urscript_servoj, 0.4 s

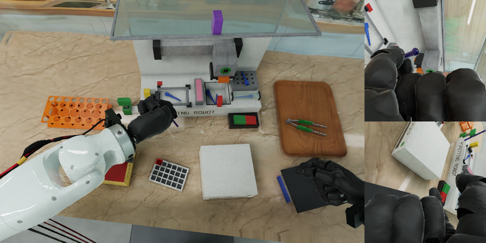R joints -111 25 56 -119 83 -13 3, 318 -276 181, 23 96 -17, -38 24 89, 34, tips -32 -112 188, -13 -160 202, -24 -119 108, -11 -113 98, 0 -120 88. L joints 77 -37 -46 -119 130 -10 0, 458 91 207, 82 13 -56, 35 -89 31, 0, tips -25 148 195, -24 146 185, -32 128 106, -16 126 95, -5 130 83. Camera 164 13 777, 41 3 -91, 9 -100 1
servoj([-1.9387, 0.4435, 0.9833, -2.0777, 1.4451, -0.2313, 0.0554]) # right
rq_move(164) # right
set_thumb([-0.032, -0.112, 0.188]) # right
set_index([-0.013, -0.160, 0.202]) # right
set_middle([-0.024, -0.119, 0.108]) # right
set_ring([-0.011, -0.113, 0.098]) # right
set_little([0.000, -0.120, 0.088]) # right
servoj([1.3394, -0.6445, -0.8011, -2.0717, 2.2679, -0.1660, 0.0038]) # left
rq_move(255) # left
set_thumb([-0.025, 0.148, 0.195]) # left
set_index([-0.024, 0.146, 0.185]) # left
set_middle([-0.032, 0.128, 0.106]) # left
set_ring([-0.016, 0.126, 0.095]) # left
set_little([-0.005, 0.130, 0.083]) # left

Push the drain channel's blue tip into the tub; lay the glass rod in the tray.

servoj([-2.0501, 0.3369, 1.2549, -2.1067, 1.2805, -0.0843, -0.0789]) # right
rq_move(157) # right
set_thumb([-0.031, -0.112, 0.188]) # right
set_index([-0.013, -0.159, 0.201]) # right
servoj([1.3668, -0.7822, -0.8170, -2.0151, 2.1047, -0.0837, 0.0574]) # left
